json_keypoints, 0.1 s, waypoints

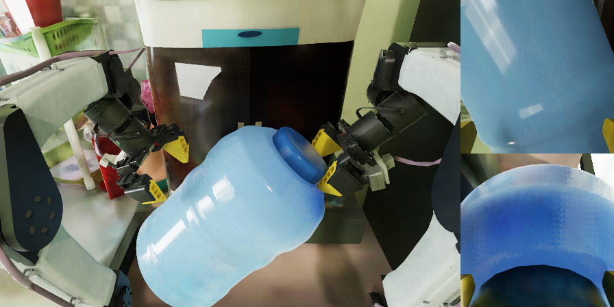R 213 -135 335, 4 68 -73, -100 3 -3, 94. L 207 147 319, 9 -52 -85, 93 -27 27, 94. Camera -243 -1 645, 85 6 -52, 5 -100 -3
{"right": {"points": [207.7, -216.4, 423.0, 269.8, -136.8, 336.5, 155.5, -133.3, 333.3]}, "left": {"points": [196.3, 209.3, 420.6, 260.3, 131.6, 333.7, 154.5, 162.5, 303.4]}}

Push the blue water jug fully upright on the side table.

{"right": {"points": [205.0, -202.7, 431.2, 266.3, -118.4, 348.7, 152.0, -115.3, 346.2]}, "left": {"points": [197.5, 184.4, 453.6, 264.0, 108.5, 367.0, 157.7, 137.2, 335.9]}}
